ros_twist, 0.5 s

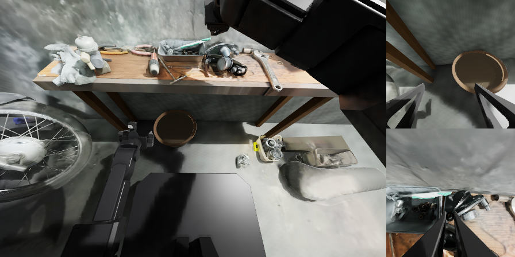R 733 -60 101, 64 6 -76, 7 -100 -1, 15. L 477 280 -233, 86 11 -51, 2 -98 -17, 99. Base. Camera 218 21 267, 50 -2 -87, 0 -100 3

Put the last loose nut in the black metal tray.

right_twist: {linear: {x: 0.010, y: 0.228, z: -0.009}, angular: {x: -0.01, y: 0.17, z: 0.05}}
right_gripper: {position: 0.000}
left_twist: {linear: {x: 0.000, y: 0.000, z: 0.000}, angular: {x: 0.00, y: 0.00, z: 0.00}}
left_gripper: {position: 0.099}
cmd_vel: {linear: {x: 0.000, y: 0.000}, angular: {z: 0.000}}
